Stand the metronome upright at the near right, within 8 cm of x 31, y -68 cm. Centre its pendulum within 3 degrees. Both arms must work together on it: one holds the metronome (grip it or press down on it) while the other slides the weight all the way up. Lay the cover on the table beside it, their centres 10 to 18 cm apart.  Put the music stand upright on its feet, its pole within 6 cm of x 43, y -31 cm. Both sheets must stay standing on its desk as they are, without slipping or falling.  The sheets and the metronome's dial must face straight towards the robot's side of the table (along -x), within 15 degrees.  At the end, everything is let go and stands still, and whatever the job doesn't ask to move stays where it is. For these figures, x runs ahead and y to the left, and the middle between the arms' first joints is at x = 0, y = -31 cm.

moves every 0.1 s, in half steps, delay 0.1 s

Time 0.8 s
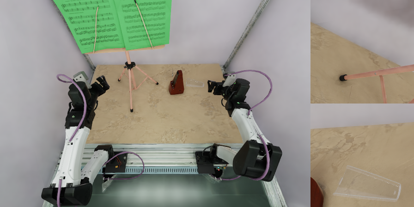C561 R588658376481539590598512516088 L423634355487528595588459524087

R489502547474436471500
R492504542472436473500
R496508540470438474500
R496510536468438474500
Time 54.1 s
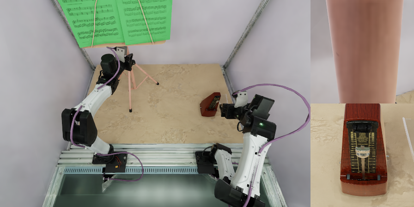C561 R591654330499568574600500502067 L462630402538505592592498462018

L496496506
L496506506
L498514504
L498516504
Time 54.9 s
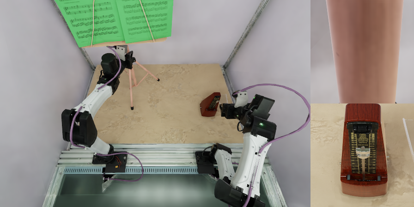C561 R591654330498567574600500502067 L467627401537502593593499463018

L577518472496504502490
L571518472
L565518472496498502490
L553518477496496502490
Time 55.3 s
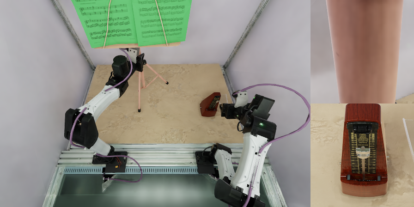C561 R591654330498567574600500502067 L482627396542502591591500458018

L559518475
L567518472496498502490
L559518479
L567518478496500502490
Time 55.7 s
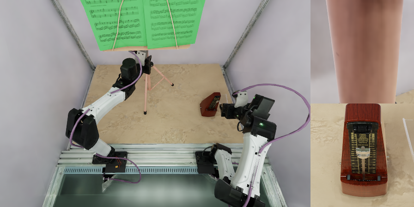C561 R591654330498567574600500502067 L493627391543502590590500457018

L569518482
L561518489
L562530493
L556546499494498504490
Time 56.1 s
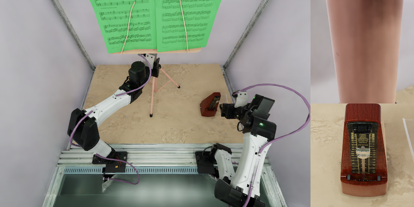C561 R591654330498567574600500502067 L503625386545500589589500455018

L538554508492496504490
L523564515492496506490
L511568515494496504490
L505560516494498504490
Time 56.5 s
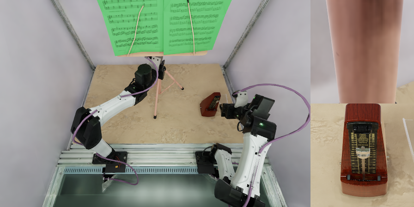C561 R591654330498567574600500502067 L507627385544500590590500456018

L505566512494498504490
L507576512492500506490
L509580512490500509490
L509588512489500511490
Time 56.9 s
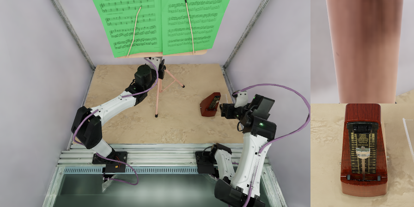C561 R591654330498567574600500502067 L507627385543496590590499457018

L509588512487500511490
L507588512487500511490
L507588512487500511490
L507590512488500509490
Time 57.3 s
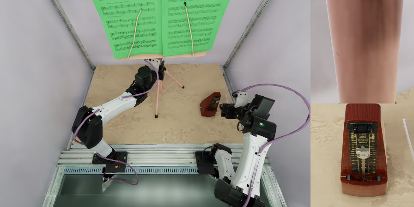C561 R591654330498567574600500502067 L507629385543497590590499457018

L509588512488500509490
L509584512488500509490
L507576512487500511490
L505572510488500509490
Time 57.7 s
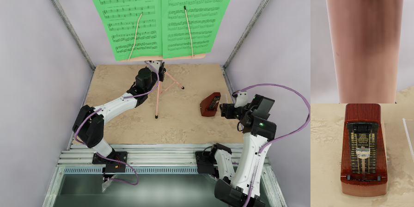C561 R591654330498567574600500502067 L507632385543497590590499457018

L505568510488500509490
L506570508488500509490
L506566508488500509490
L504554506488500509490
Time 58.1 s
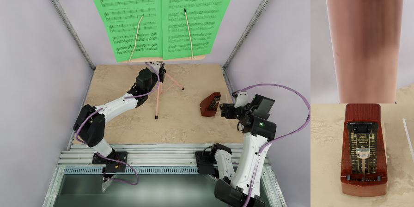C561 R591654330498567574600500502067 L508634386543497590590499457018

L502544504490500509490
L502544504488500509490
L504544504488500509490
L504544504488500509490
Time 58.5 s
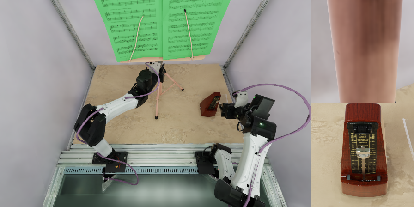C561 R591654330498567574600500502067 L508634386543497590590499457018

L504542504488500509490
L502542504488500509490
L502540502488500509490
L502540502488500509490
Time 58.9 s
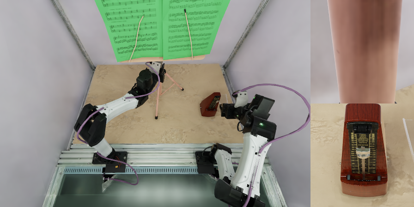C561 R591654330498567574600500502067 L507634386543497590590499457018

L502540502488500509490
L502538502490502509490
L502538502490502509490
L502538500490502509490
L506538500490502509490
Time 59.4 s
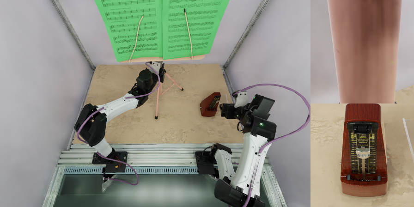C561 R591654330498567574600500502067 L507634386542496591591499458018

L510540503487502511490
L513544509485502511490
L511544509485502511490
L513544513485502513490
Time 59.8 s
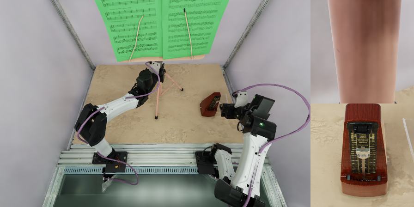C561 R591654330498567574600500502067 L507635387542497591591499458018

L515546513483502515490
L517544511483502515490
L517544511483502515490
L517546513481502515490
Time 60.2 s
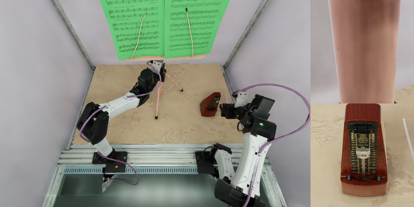C561 R591654330498567574600500502067 L509636388542498591591499458018

L513544511481502515490
L513544509483502513490
L510544507483502513490
L510544507483502513490
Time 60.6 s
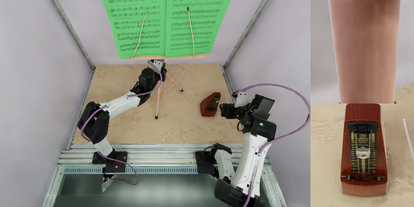C561 R591654330498567574600500502067 L509636389542499591591499458018

L510544507483502513490
L510544507483502513490
L510544505483502513490
L508544506483502513490
L508544508483502513490
L504524504488502509540
L500502498494502504540
L491502474496502504540
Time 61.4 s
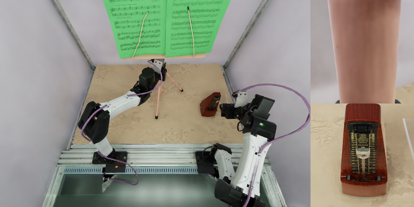C561 R591654330498567574600500502067 L510637390542501591591500458054

L479496453498502502508
L461492418
L448470391
L439446369508502494500
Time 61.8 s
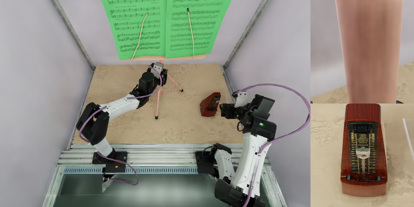C561 R591654330498567574600500502067 L506645382542508590590502457062

L436442363510502493500
L442456389508498494500
L449474413
L467490450
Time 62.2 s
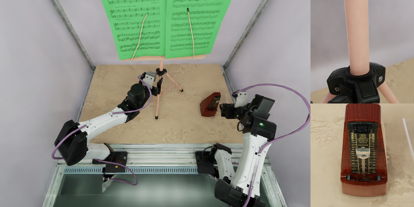C561 R591654330498567574600500502067 L499637364545501589589499455062

L478502473
L485500489
L487498491
L487496491
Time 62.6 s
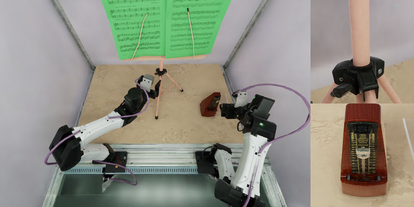C561 R591654330498567574600500502067 L497638362544502590590500456062

L489494491
L491492490
L498494494
hold
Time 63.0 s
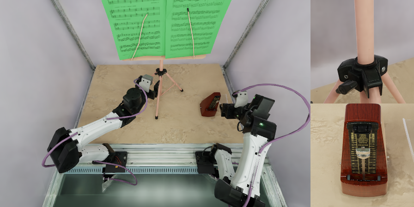C561 R591654330498567574600500502067 L496637360543502590590500457062

L502506502
L502504502
L500504502
hold
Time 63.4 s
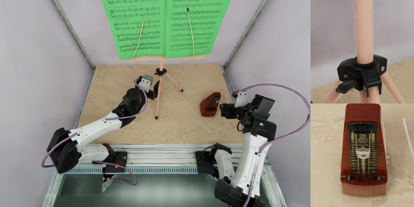C561 R591654330498567574600500502067 L496637360543502590590500457062

hold
hold
hold
hold
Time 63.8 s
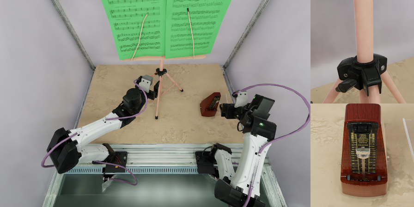C561 R591654330498567574600500502067 L496637360543502590590500457062

hold
hold
hold
hold
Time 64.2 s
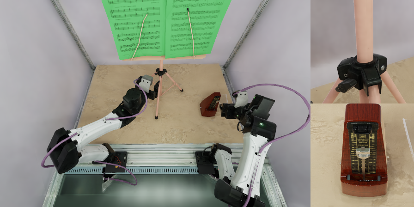C561 R591654330498567574600500502067 L496637360543502590590500457062

hold
hold
hold
hold
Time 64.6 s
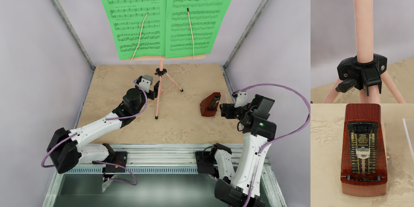C561 R591654330498567574600500502067 L496637360543502590590500457062

done
